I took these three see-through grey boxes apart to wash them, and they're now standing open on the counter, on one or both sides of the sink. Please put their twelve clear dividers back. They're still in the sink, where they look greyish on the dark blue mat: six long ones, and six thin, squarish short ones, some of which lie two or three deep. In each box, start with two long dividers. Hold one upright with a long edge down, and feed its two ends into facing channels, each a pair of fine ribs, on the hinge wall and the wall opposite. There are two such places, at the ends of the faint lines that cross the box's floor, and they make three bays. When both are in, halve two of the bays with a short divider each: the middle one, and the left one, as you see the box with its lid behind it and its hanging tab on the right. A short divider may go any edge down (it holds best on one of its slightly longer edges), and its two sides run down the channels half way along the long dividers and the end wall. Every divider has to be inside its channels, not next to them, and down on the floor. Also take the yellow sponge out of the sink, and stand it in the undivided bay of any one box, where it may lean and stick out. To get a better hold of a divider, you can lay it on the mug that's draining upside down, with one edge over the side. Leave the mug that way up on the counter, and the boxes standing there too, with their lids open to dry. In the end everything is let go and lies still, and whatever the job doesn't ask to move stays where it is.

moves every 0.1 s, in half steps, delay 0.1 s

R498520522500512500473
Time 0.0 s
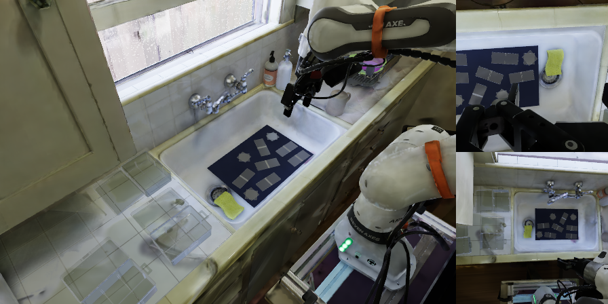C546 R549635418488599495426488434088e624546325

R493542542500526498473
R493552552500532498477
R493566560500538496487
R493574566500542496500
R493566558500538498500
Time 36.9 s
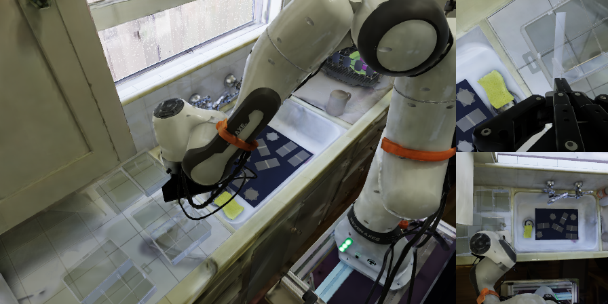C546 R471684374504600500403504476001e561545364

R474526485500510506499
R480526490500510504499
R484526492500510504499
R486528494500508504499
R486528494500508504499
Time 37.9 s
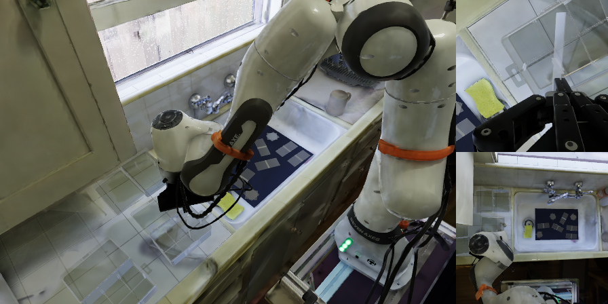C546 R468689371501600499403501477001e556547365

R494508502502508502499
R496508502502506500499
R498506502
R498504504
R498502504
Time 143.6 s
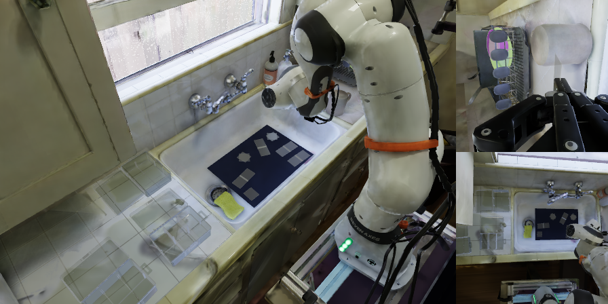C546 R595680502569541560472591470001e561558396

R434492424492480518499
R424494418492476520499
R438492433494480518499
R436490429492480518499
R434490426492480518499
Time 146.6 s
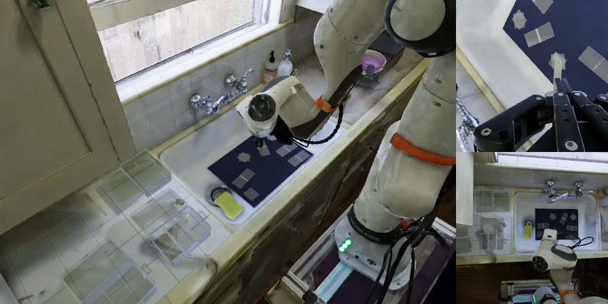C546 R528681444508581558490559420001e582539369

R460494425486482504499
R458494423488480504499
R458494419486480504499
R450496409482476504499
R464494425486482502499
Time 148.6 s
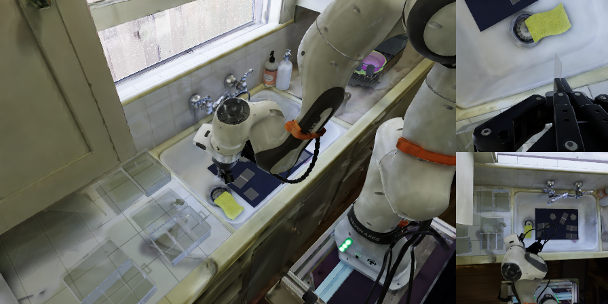C546 R493681396490596526533528410001e579538362

R459506435490482496499
R458508433490482494499
R458508431490480492499
R452506423488478490499
R463506437490482492499
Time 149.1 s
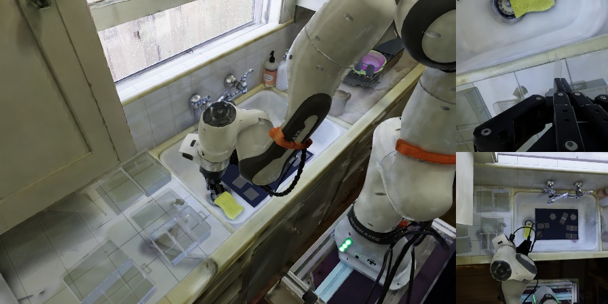C546 R484682383490598517545520413001e574539360

R461506435490482490499
R460508433490480488499
R454506423488478488499
R463506437492482490499
R461510435492482490499
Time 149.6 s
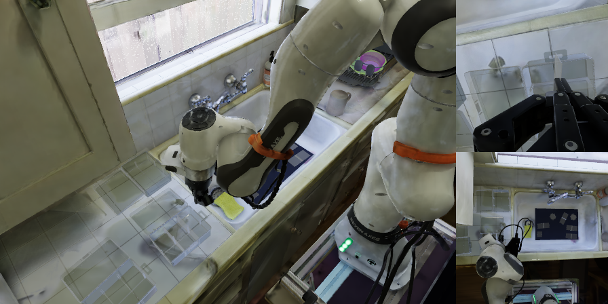C546 R476682372492599509555512417001e569541358

R463512437492482488499
R463514435490482488499
R465518441492484488499
R469520449492486490499
R477522459494490490499
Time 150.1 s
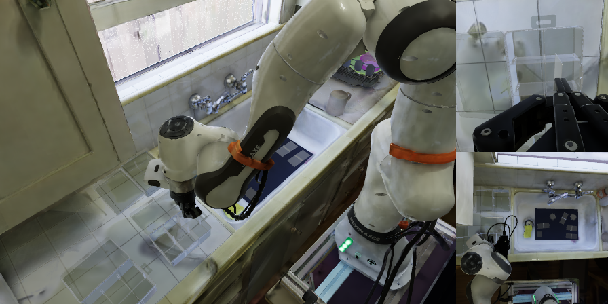C546 R468684361496600503565505424001e562544357

R483520468496492492499
R491514478498494492499
R496514482498496494499
R500514484498498494499
R502516486
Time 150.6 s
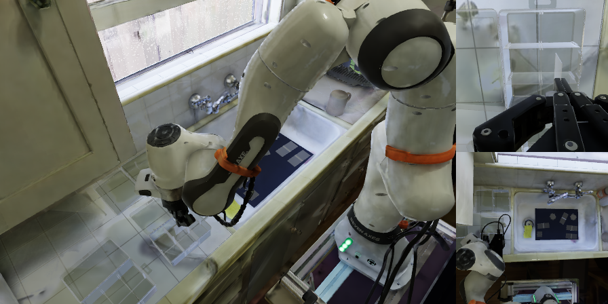C546 R465687357498600501568502426001e557546357

R502518486500498496499
R500520486
R500516486500498496499
R500512488
R500506490
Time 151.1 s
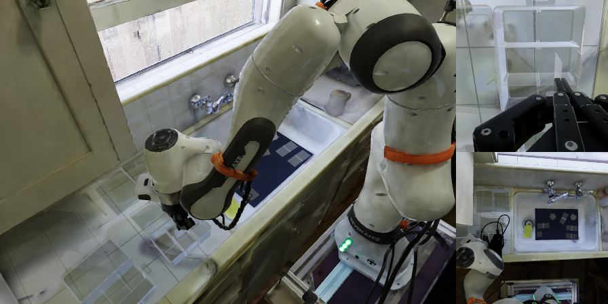C546 R465690356500600500568500427001e555547357

R500502492
R502500492
R502500492
R504500494
R504500496
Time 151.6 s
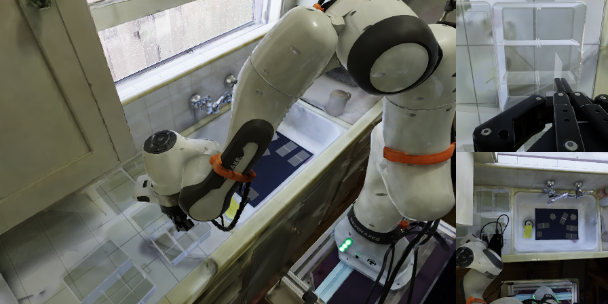C546 R465690355500600500569500427001e554548357

R504500498
hold
hold
hold
hold
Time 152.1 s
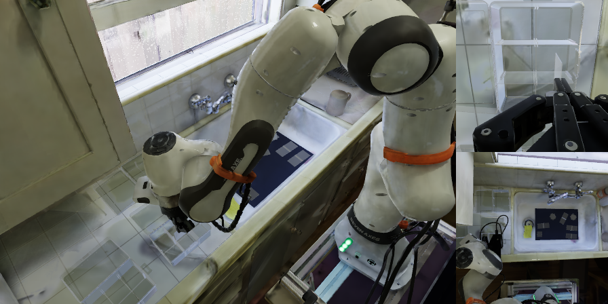C546 R465690355500600500569500427001e554548357

hold
R494500510
R490502518
R488504520502502502499
R487506524
R487508526
R487508528
R487508524
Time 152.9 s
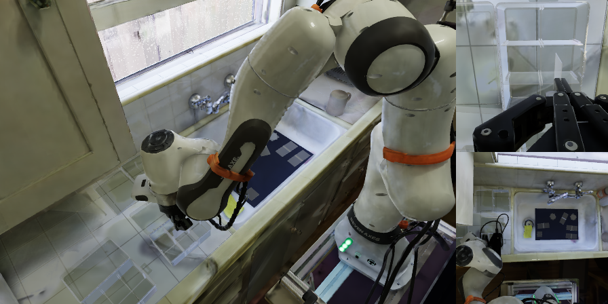C546 R464691357500600500568500426001e553549357

R490510520
R492510518502500502499
R494512514
R496512514
R496510512
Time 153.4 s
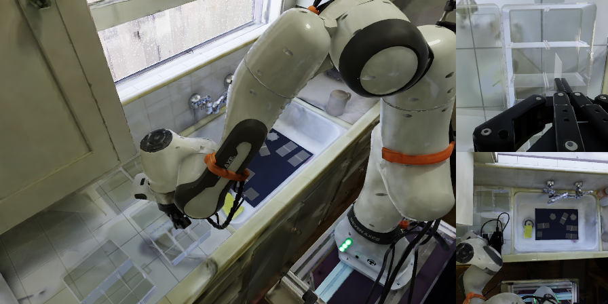C546 R463692358501600500567500426001e552549358

R494508512
R494506512
R492504512
R494504510
R496504506
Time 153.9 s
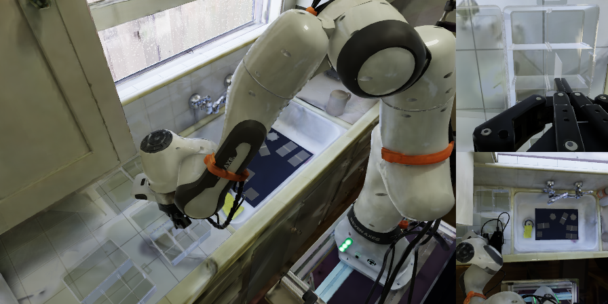C546 R463692359500600501567501426001e551550358

R498504502
hold
hold
hold
hold
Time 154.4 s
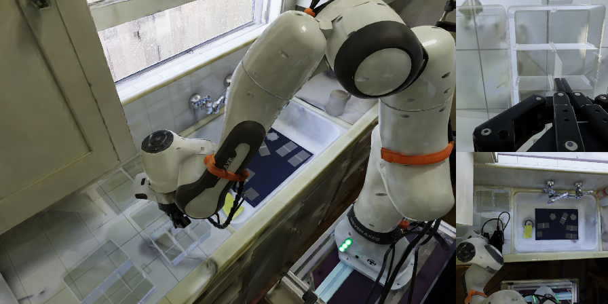C546 R462693360499600501567501426001e551550358

hold
R502500498
R502502500
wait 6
R502504500
R502504500
R502504500
hold
hold
hold
hold
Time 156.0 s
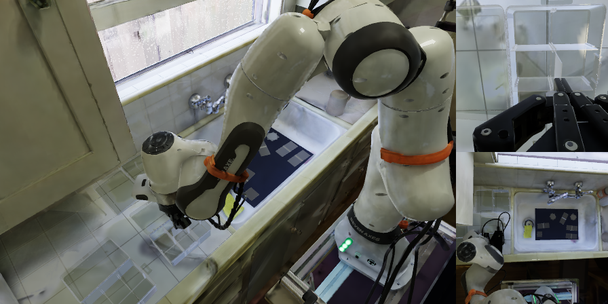C546 R462694360499600501567501426001e550550358

hold
R500500502
R500502502
hold
hold
hold
hold
R500502500
R500504500
R500504500
hold
hold
hold
hold
hold
R498500500
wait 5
R496500500
R496500500
R496500500
R496500500
R496500500
R496500500
hold
hold
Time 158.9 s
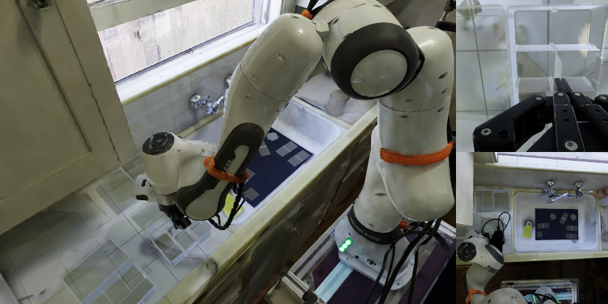C546 R462695360499600501567502426001e550551358

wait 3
R500494500
R500490500
R502490500
R504492500
R506494498
R508494498
R508494498
R508494498
R508494498
R508494498
R508494498
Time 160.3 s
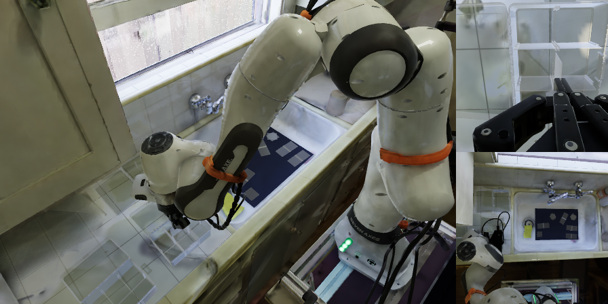C546 R461694360499600501567502426001e550551358

R506494498
R506496498
R506498498
R506500498
R504502498
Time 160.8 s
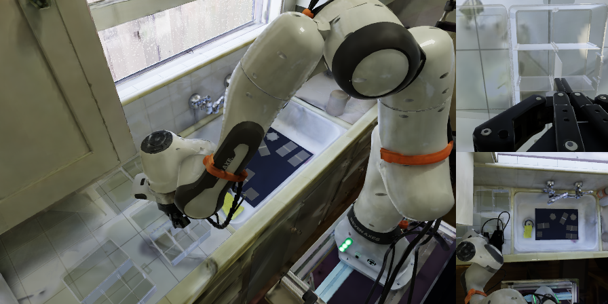C546 R462694360499600501567501426001e550550358

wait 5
R496502500
R494504500
R494504500
R494504500
R494504500
R494504500
R494504500
R494504500
R494504500
R494504500
R496504500
R496504500
R496504500
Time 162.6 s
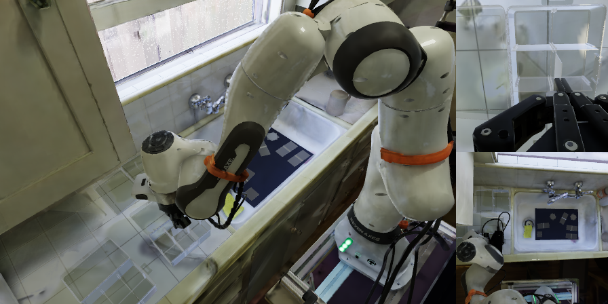C546 R462694360499600501567501426001e550550358

R498504500
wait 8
R500502500
hold
hold
hold
hold
hold
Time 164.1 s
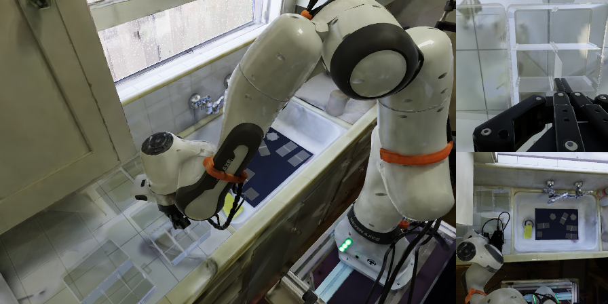C546 R462695360499600501567501426001e549551358

R502502500
R502504500
R502504500
hold
hold
hold
hold
R500502500
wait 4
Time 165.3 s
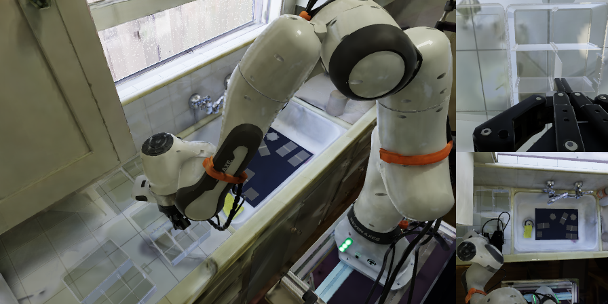C546 R462695360499600501567501426001e549551358

hold
hold
R502502500
R502504500
R502504500
R502504500
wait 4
R502502502
R504504502
R504506502
R504508502
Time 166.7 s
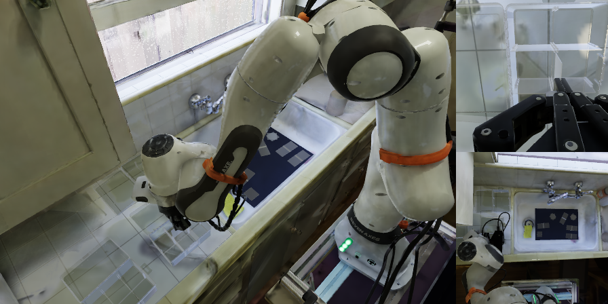C546 R462696360499600501567501426001e549552358

R502506504
R502504504
R502502504
R502502504
R502500504
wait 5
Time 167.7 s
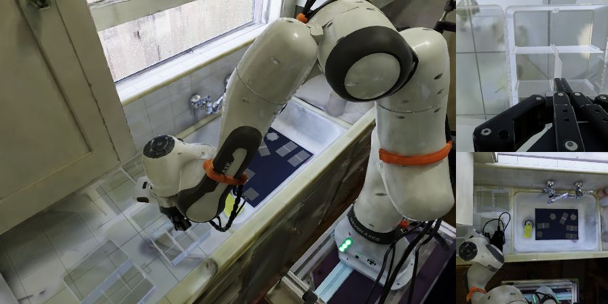C546 R462697360499600501567501426001e548552359

R500506500
R500512500
R500518500
R498522500
R498524500
R498524500
R496524500
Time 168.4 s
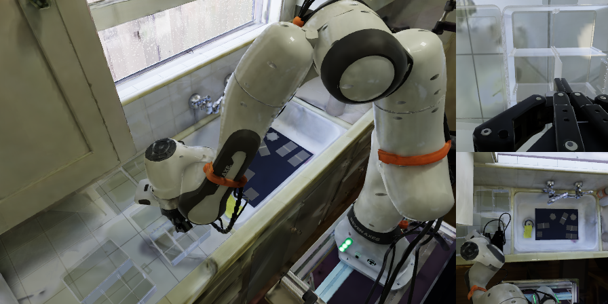C546 R463700360499600501568501426001e546553359

R496522500
R494516500
R494514500
R492514500
R492514500
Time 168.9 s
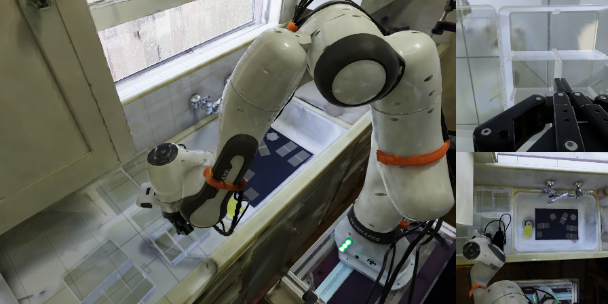C546 R463703360499600501568501426001e545555359

R492516500
R492516500
R492516500
R490512500
R490508500
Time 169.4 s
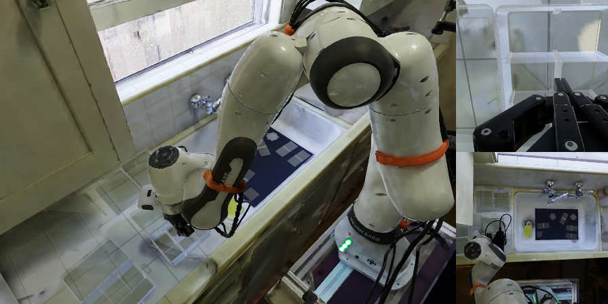C546 R463706360499600501568501426001e543556359

R490506500
R490506500
R490506500
R490506500
R492506500
R496506500
R500506498
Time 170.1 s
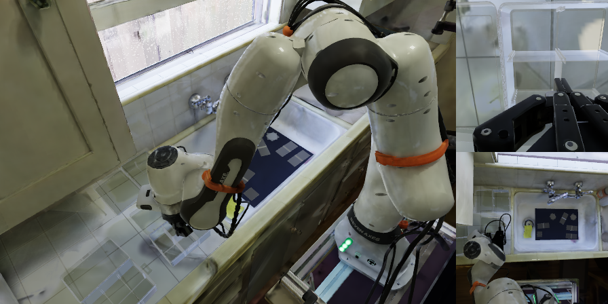C546 R462706360498600501567502426001e543556359

R502506498
R502506498
R504506498
R504506498500500498517
R504506498500500498517
R504504498500500498515
